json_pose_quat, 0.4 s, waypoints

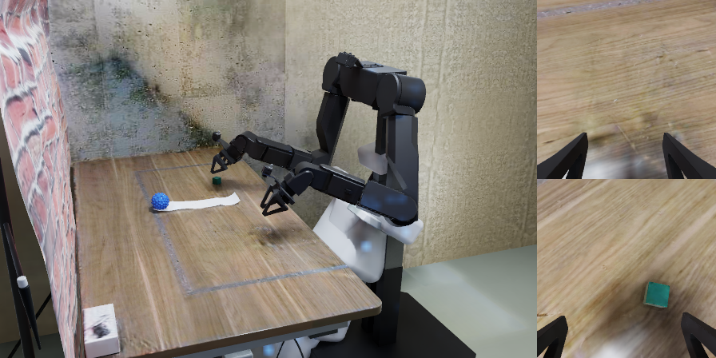R 465 -320 87, 49 -47 -73, -68 -73 1, 88. L 447 163 102, 72 -18 -67, -24 -97 0, 59. Camera 997 1682 791, -33 -88 -34, -94 35 0
{"right": {"position": [0.465, -0.320, 0.087], "rotation": [0.139, 0.866, -0.340, 0.338], "gripper": 0.088}, "left": {"position": [0.447, 0.163, 0.102], "rotation": [0.049, 0.907, -0.108, 0.404], "gripper": 0.059}}

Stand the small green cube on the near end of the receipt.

{"right": {"position": [0.437, -0.340, 0.077], "rotation": [0.156, 0.844, -0.400, 0.322], "gripper": 0.089}, "left": {"rotation": [0.049, 0.907, -0.109, 0.404], "gripper": 0.061}}
